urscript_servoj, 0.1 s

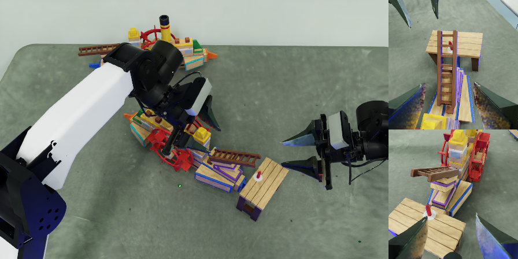R joints -9 100 72 -57 -62 -87, 348 -210 145, 16 86 -48, 98 -19 -1, 49. L joints -31 126 126 -74 43 83, 357 -42 187, -19 -69 -70, -89 41 -17, 51. Camera 5 -8 708, 58 0 -81, 1 -100 0
servoj([-0.1645, 1.7431, 1.2504, -0.9906, -1.0830, -1.5130]) # right
rq_move(112) # right
servoj([-0.5347, 2.2017, 2.2021, -1.2849, 0.7523, 1.4441]) # left
rq_move(106) # left

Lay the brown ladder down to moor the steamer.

rq_move(109) # right
servoj([-0.5680, 2.1752, 2.1055, -1.1522, 0.7259, 1.3694]) # left
rq_move(103) # left
